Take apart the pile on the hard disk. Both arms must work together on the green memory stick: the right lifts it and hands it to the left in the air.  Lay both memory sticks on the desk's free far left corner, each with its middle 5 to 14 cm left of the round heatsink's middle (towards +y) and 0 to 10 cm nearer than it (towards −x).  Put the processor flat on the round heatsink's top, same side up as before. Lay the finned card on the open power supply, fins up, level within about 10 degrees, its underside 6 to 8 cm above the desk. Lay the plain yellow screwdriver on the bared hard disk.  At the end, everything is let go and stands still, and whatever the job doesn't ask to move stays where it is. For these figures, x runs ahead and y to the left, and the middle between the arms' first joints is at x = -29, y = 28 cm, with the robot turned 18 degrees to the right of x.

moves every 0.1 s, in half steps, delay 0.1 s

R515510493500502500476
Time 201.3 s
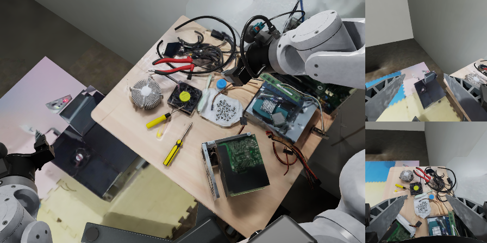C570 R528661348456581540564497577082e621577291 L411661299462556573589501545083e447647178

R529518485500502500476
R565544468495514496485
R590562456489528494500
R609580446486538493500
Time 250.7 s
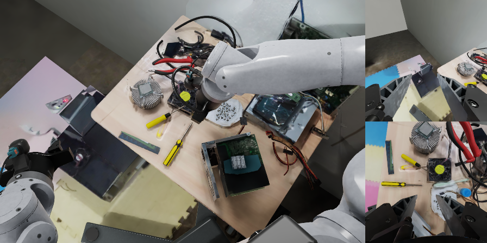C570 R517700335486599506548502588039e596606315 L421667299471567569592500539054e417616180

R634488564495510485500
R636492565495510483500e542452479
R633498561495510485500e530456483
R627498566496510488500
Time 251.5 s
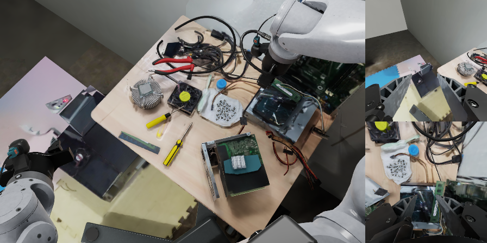C570 R561701356499600500555500584039e608595309 L421667299471567569592500539054e417616180

R516510510
R505504504
hold
hold
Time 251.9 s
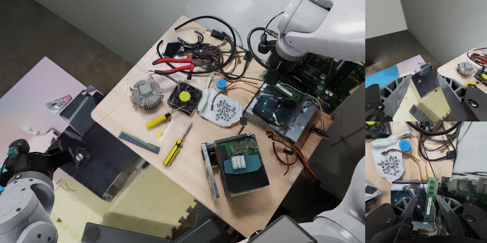C570 R562702357499600501555500583039e608595309 L421667299471567569592500539054e417616180

hold
R500504500500500500529
R500508500500500500529
R500510500498502499518
R500510500
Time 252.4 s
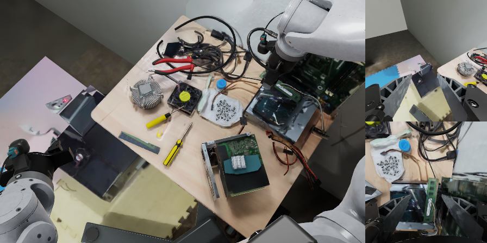C570 R562703357499600500556500583068e607595310 L421667299471567569592500539054e417616180

R500508500
R501508498
R500508500
R500510500
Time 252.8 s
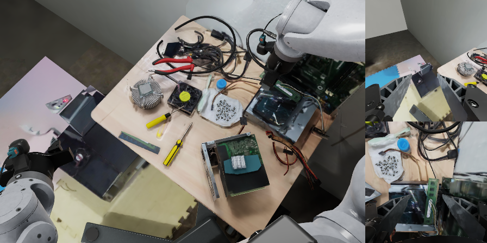C570 R562704357500600500556500583069e607596310 L421667299471567569592500539054e417616180

R500510500
R501508498
R503508499
R501510498
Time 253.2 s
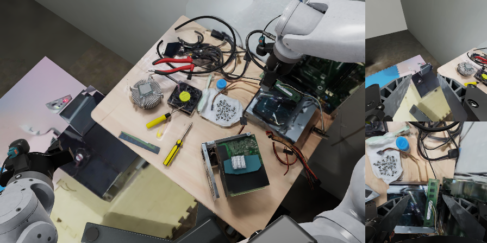C570 R562706358500600500556500583069e606596311 L421667299471567569592500539054e417616180

R501510498
R500510500e493494508
R500508500e493492508
R497502508
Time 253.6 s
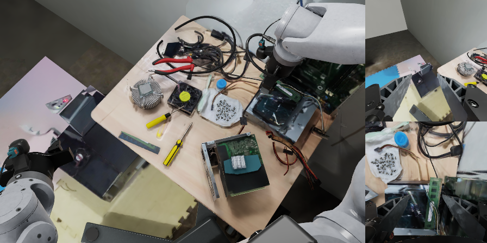C570 R563708357500600499556501583069e605596311 L421667299471567569592500539054e417616180

R495502507
R499504502
R500506500
R500508500
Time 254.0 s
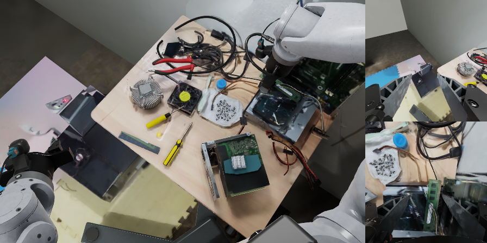C570 R562708358499600500556500583069e604596312 L421667299471567569592500539054e417616180

R501508498
R501504498
R500500500
hold
R500498500
R500496500
hold
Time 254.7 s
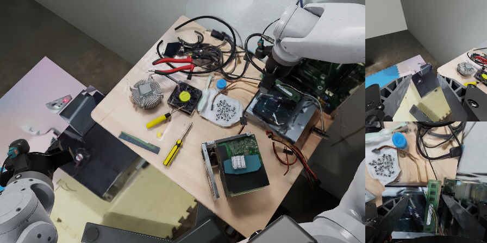C570 R562709358500600500556500583069e604596312 L421667299471567569592500539054e417616180

hold
R500498500500500500460
R500498500500500500460
R500498500500500500460
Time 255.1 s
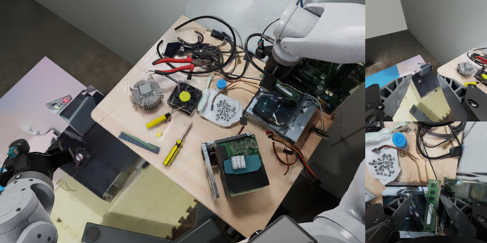C570 R562709358500600500556500583037e604596312 L421667299471567569592500539054e417616180

R500500500500500500463
R500500500500500500474
R500500500500500500475
R500500500500500500475
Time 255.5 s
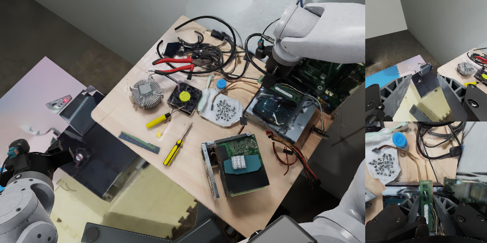C570 R562709357500600500556500583026e604596312 L421667299471567569592500539054e417617180

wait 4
R488488493500502500490 L516500504500500500490
R474474489 L532500505500500500490
R442460489501524503490 L575500515499508497494
R419456489501546503490 L606500519497514497500
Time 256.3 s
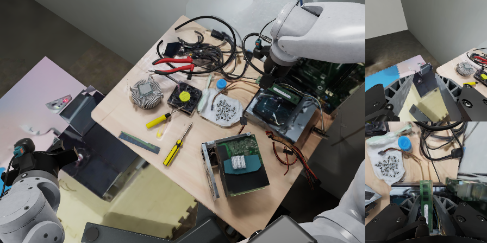C570 R557704356500600500563500577026e604596313 L427668300471567568592501538045e418621184

R408460490500552500490 L630500528495520496500
R405468491500556500490 L635502532494524498500
R401470498500560500490 L639502538493528495500
R398470499500562500490e444498537 L637504537492528497500
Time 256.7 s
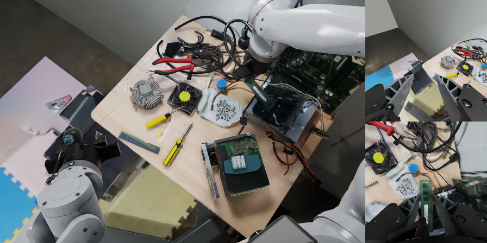C570 R541698355500600500589500546026e599597316 L452669305483571568597502523045e423631195

R399470503500558500490e438498537 L634508542492528497500e542550588
R405472508501556498490 L633514544492528497500
R404476507502554501490 L626518550492528497500
R400478506502550501490 L625522554492528497500
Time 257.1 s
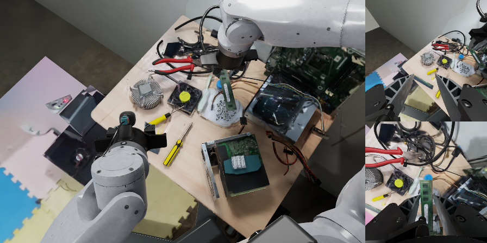C570 R522693355500600500600500504026e587597322 L478671313496575566600502504045e431639213

R409482505500538500490 L613530563492524497500e538498605
R417482506499524502490 L608536567492522497500e536486605
R441488504500512500490e459522506 L575536568495516502500
R461492503e473524503 L553536564497510501500
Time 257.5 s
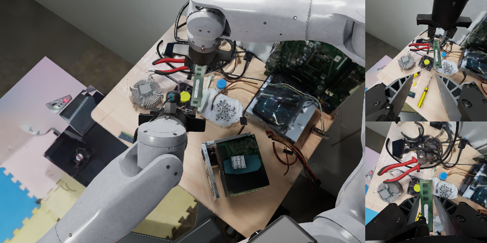C570 R507689357500600501599500484026e577599326 L498678326507578562599500489045e438639230

R482502496 L528532551
R495504496 L514526537e507480539
L504514518e497482525
L500504506
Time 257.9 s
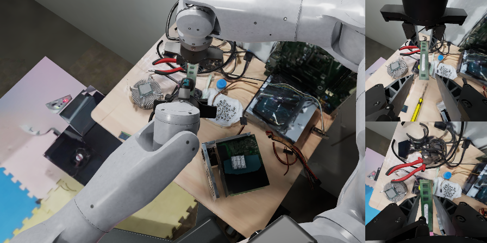C570 R505689356500600500599500484026e574602326 L502683334508579561599500487045e442637238

hold
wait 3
L501510504
L500520506
L502528507
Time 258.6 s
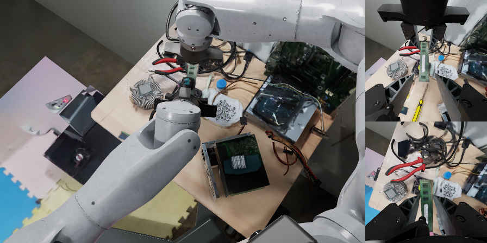C570 R505689356500600500599500484026e574602326 L502685334508579561599500487045e442637239

L504528508
L504522508e498490510
L502516505e496488511
L499506504
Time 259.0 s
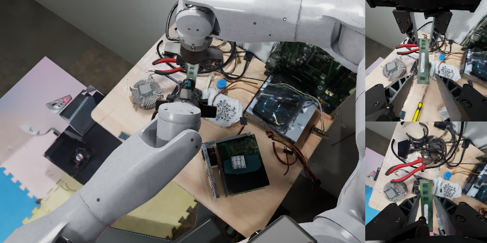C570 R505689356500600500599500484026e574602326 L503689336508579561599500487045e442636240

hold
hold
hold
L500500500500502500460
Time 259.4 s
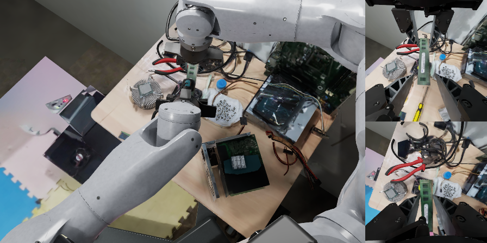C570 R505689356500600500599500484026e574602326 L503690336508579561599500487045e442635241

L500500500500502500460
L497500501500500500469
L500500500500500500475
L500500500500500500475
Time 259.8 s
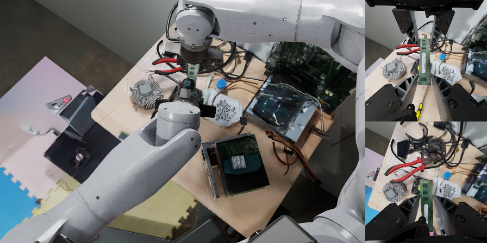C570 R505689357500600500599500484026e574602326 L502690336508579561599500487026e442635241

L502500501500500500475
L503500499
L503500499
hold
hold
L503498499500500500514
L503498499500500500508
L503500499500502500506
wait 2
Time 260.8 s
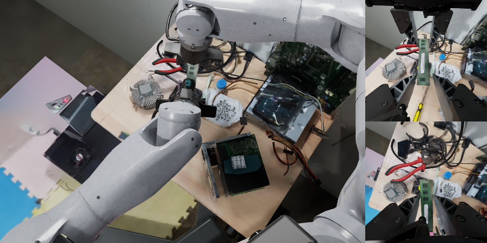C570 R505689356500600500599500483026e574602326 L503690336509579561599500486034e442635241

hold
L497504503
L498510506
L498510506
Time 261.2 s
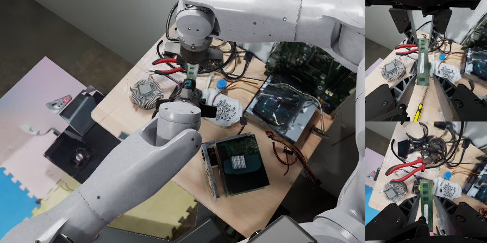C570 R505689356500600500599500483026e574602326 L503691336509579561599500486034e442635241

L499506502
L499502502
hold
hold
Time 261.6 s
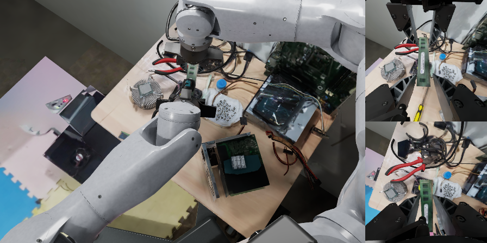C570 R505689356500600500599500483026e574602326 L503691337509579561599500486034e442635241

L499500502500498500466
L499500502500498500466
L502498501500500500475
L502498501500500500475
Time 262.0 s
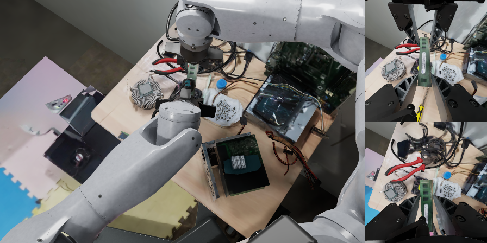C570 R505689357500600500599500484026e574602326 L502691337508579561599501486026e442635242

L502500501501500498475
hold
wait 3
R500500500499500502517
R500500500499500502517
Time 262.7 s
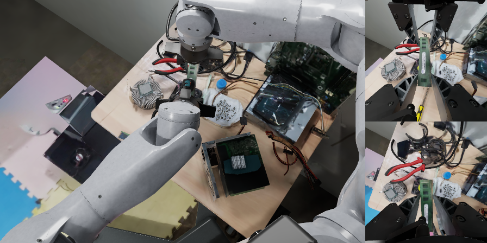C570 R505689357500600500599500483027e574602326 L502691337509578561599500486026e442635241

R500500500500500500514
hold
hold
hold
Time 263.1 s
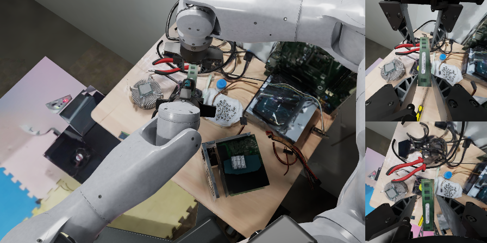C570 R505689356499600500599501484041e574602326 L503691337509578561599500486026e441636240

hold
L497500480
L494500459
L483502424
L473504399
R489500490500496500500 L462510384
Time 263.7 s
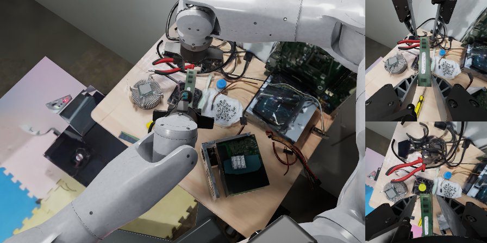C570 R505689356500600500599500484041e574602326 L500691324509578562599500486026e436636231

R478502479500492500500e492518497 L452512380
R468504471501470503500e488518498 L441514383
R462508463501450504500 L433514386e448474379
R464508464501438503500 L423516397e452462380
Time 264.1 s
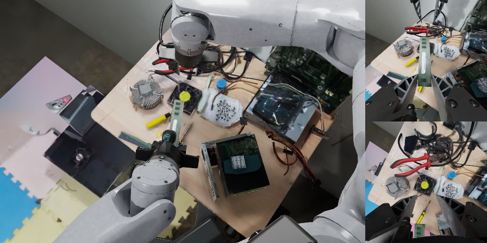C570 R500690352499600501600501503041e572604326 L489693302509578562599500486026e425633211

R466508466501434503500 L418520404
R467508469501434503500 L421518426
R468508471501436503500 L430516440
R470510472501436503500 L451510461
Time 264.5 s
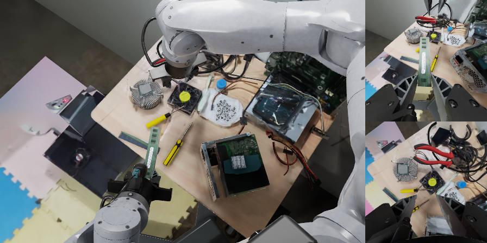C570 R494692346497600501587502549041e569605326 L475696287510578562599499486026e418624194

R470510472501436503500 L463508474
R472514471499436502500 L483504487
R475516470499436502500 L493502495
R476520472499436502500e464458512
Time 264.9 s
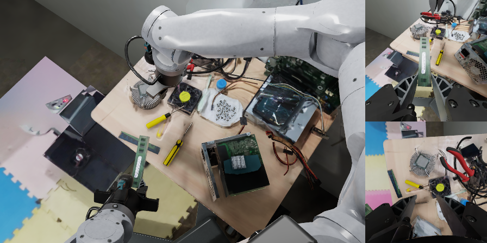C570 R488694342494600501555503583041e564604327 L470697284509579561599500486026e416620188

R478520473500436500500
R479514488504434499500
R478516485504434501500
R482524480502436501500
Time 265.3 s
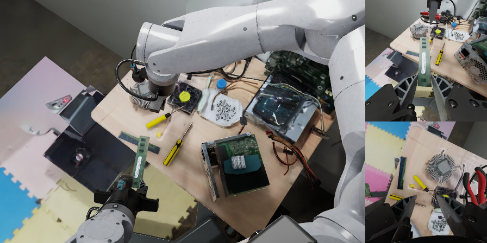C570 R483699337493600498511503599041e556597328 L470697284509579561599500486026e416620188

R482528480502436501500e436456500
R482532485504436501500e431460496
R486532493506436500500
R490534492502444501500
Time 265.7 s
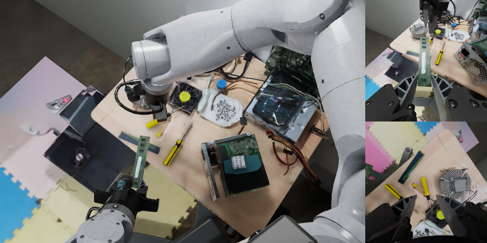C570 R479706333492600496465501594041e545593327 L470697284509578561599500486026e416620188

R492536493502452501500
R497538497503474499500
R500540494501492498500
R502526494
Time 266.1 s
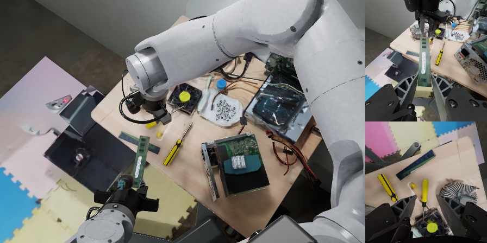C570 R478713332492600496446499584041e539594326 L470697284509578561599500486026e416620188

R503510499
hold
hold
hold
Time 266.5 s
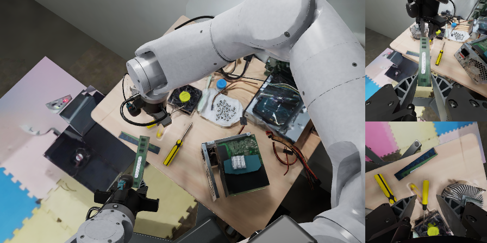C570 R478714332492600496446499584041e539596326 L470697284509578561599500486026e416620188

hold
R503508499505502504489
R504514499511504506489
R508518495512506507493
R506520496516506510500
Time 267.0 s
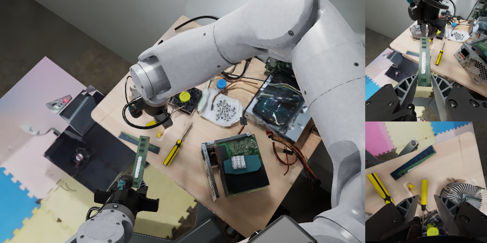C570 R478716333488599503448491585031e541597326 L470697284509578561599500486026e416620188

R507524494512504509500
R509528493506504507500
R505524498
R504520495
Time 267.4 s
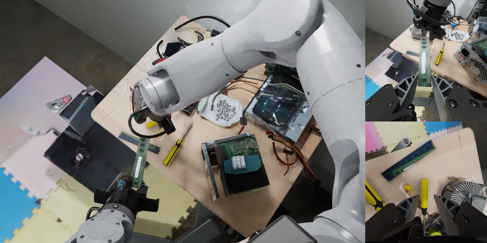C570 R479721333484598510451483585031e543600326 L470697284509578561599500486026e416620188

R498510499
hold
hold
hold
